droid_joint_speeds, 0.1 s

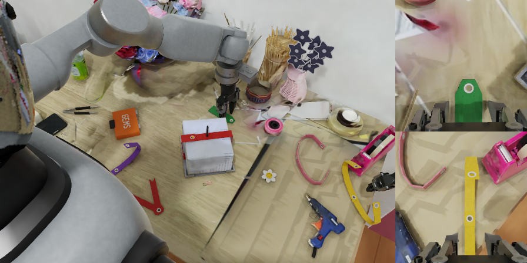R joints 46 33 -113 76 69 -36 -38, 529 -438 114, 18 15 -97, 64 -77 0, 31. L joints 163 88 -77 -36 -48 18 60, 620 39 12, -1 -8 -100, -99 12 0, 48. Camera -14 -225 848, 50 31 -81, 52 -85 0

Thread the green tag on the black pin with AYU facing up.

[0.00, 0.00, 0.00, 0.00, 0.00, 0.00, 0.00, 0.68, 0.02, 0.06, 0.02, 0.09, 0.01, 0.03, 0.04, 0.70]
